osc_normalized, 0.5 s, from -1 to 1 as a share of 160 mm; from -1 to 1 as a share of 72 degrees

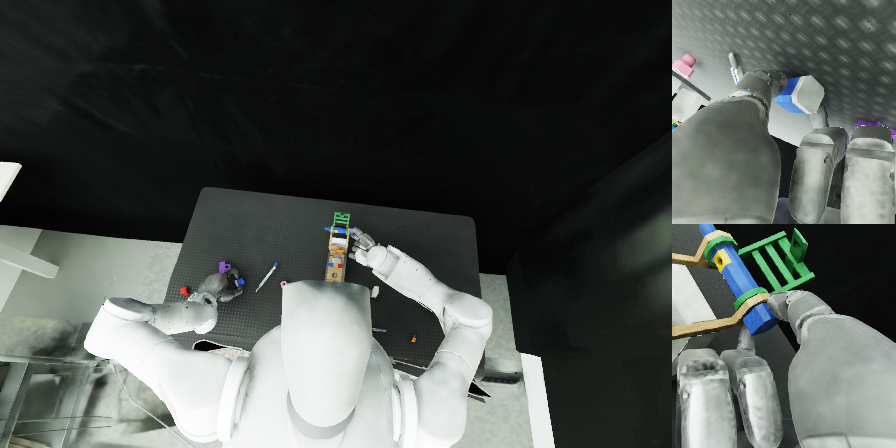R 556 -46 116, 63 77 -5, 8 0 100, 22, tips -41 -82 195, -39 -111 195, -21 -77 97, -3 -80 91, 17 -87 79. L 343 363 16, 25 -43 -87, 84 54 -3, 35, tips -45 79 196, -43 121 196, -20 80 100, 0 82 92, 19 85 84. Camera 52 -12 1242, 43 2 -90, 10 -99 2

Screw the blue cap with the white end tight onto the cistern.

[0.000, 0.000, 0.000, 0.000, 0.000, 0.000, 1.00, 0.000, 0.000, 0.000, 0.000, 0.000, 0.000, 0.000, 0.000, 0.000, 0.000, 0.000, 0.000, 0.000, 0.000, 0.000, 0.010, -0.009, -0.015, 0.000, 0.000, 0.000, 0.44, 0.007, 0.018, -0.007, 0.004, -0.011, -0.003, 0.000, 0.000, 0.000, 0.000, 0.000, 0.000, 0.000, 0.000, 0.000]
